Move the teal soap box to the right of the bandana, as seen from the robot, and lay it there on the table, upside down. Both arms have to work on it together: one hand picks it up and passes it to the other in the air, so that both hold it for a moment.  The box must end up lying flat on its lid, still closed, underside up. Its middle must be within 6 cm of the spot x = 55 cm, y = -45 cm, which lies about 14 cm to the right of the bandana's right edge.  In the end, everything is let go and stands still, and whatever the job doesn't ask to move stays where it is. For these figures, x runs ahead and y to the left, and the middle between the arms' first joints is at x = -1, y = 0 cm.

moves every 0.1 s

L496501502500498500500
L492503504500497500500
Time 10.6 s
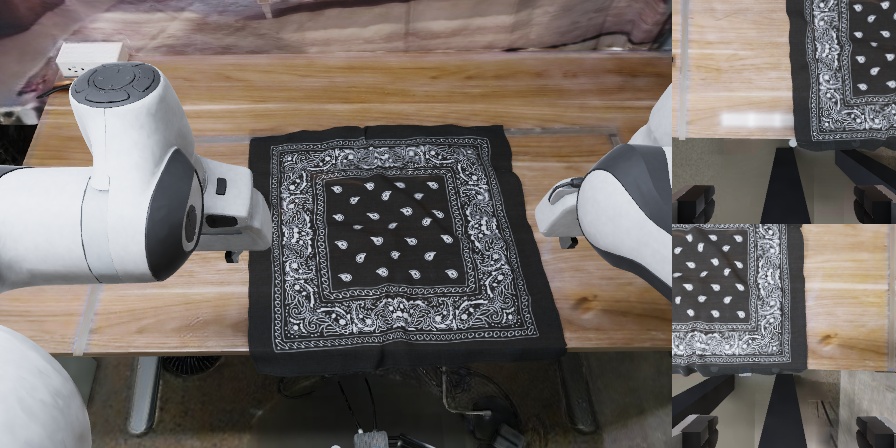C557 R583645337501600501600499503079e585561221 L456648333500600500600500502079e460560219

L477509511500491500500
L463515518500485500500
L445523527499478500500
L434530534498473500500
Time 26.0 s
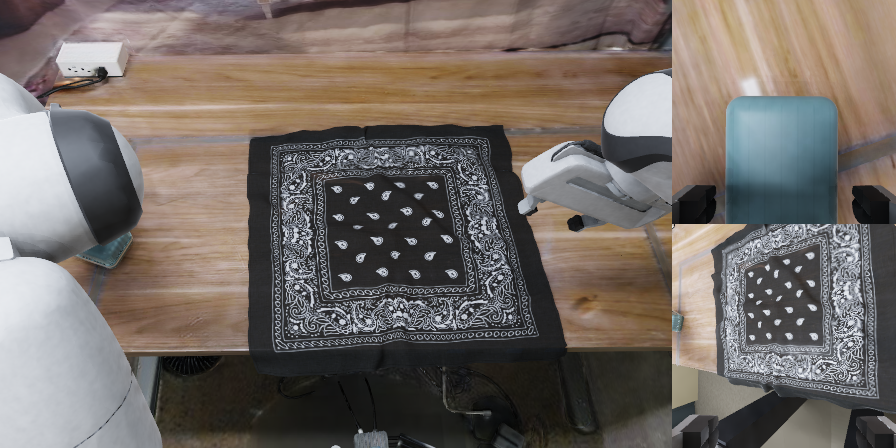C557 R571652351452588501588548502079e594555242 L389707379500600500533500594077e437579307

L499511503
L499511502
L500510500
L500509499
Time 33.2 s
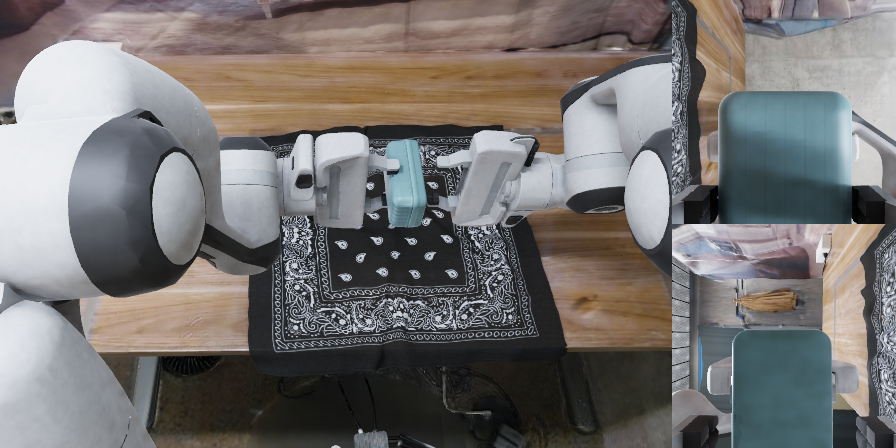C557 R536664375400501498501600500079e578570303 L524663373600500504500400499073e453569299

R500499498 L502499499499502498500
L502500499
hold
hold
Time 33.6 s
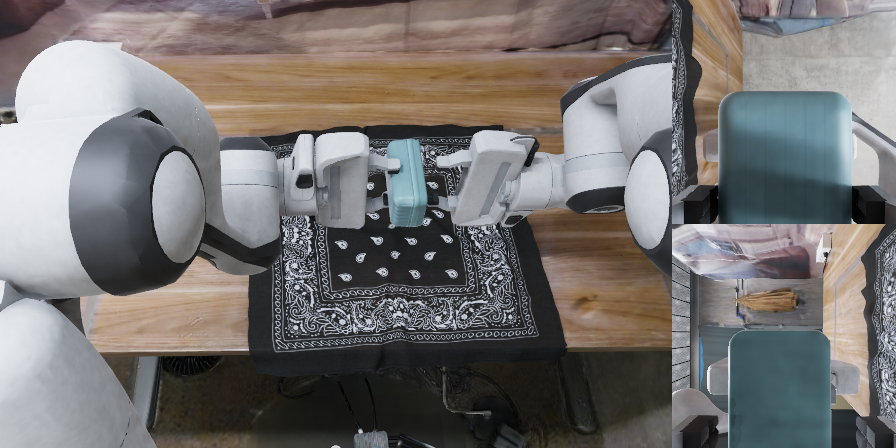C557 R536664375400501498501600500079e578570303 L524663373600498503499400499073e452570300

hold
hold
hold
hold
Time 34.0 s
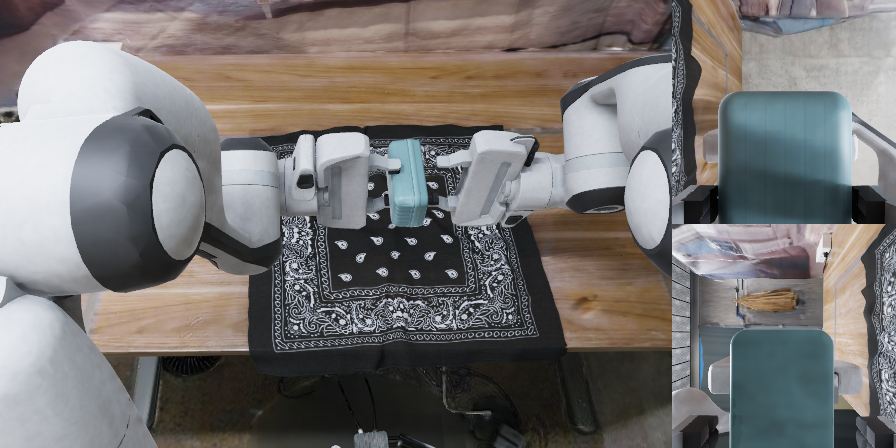C557 R536664375400501498501600500079e578570303 L524663373600498503498400499073e452570300

hold
L499500498
L499500498
hold
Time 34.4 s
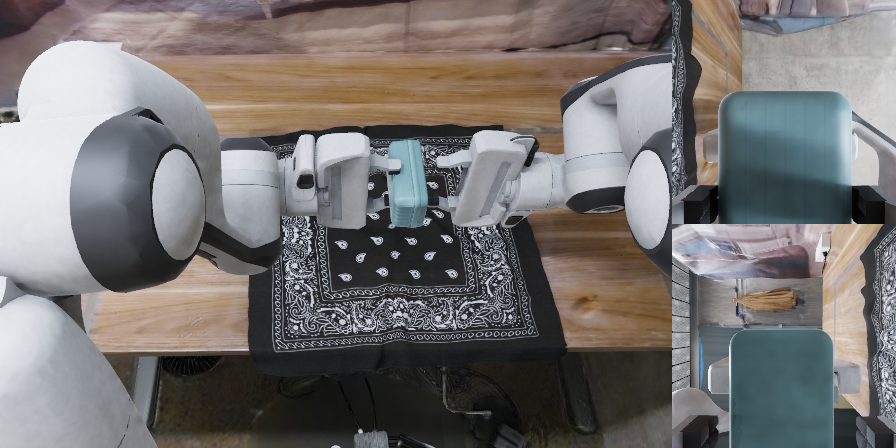C557 R536664375400501498501600499079e578570303 L524663373600498503498400499073e452570300

hold
hold
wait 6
R499497500
R499496501
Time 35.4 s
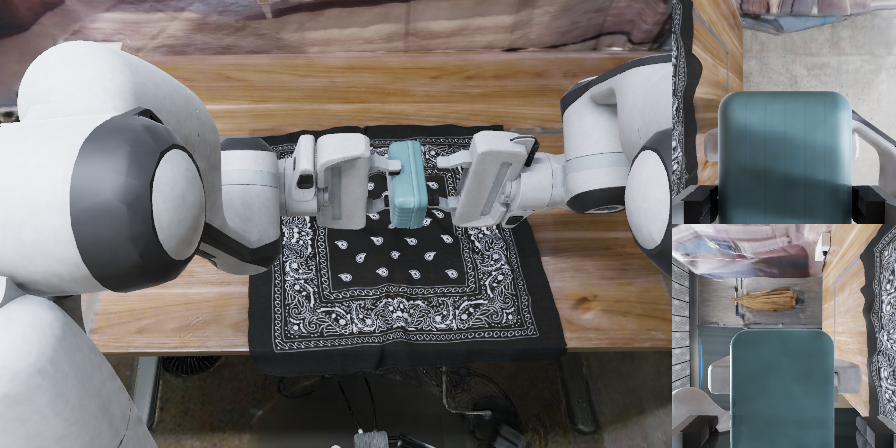C557 R536664375400501497501600499079e578570303 L524664373600498502498400499073e452570300

R496496501
R493497501
R490498501
R488499501499500499500
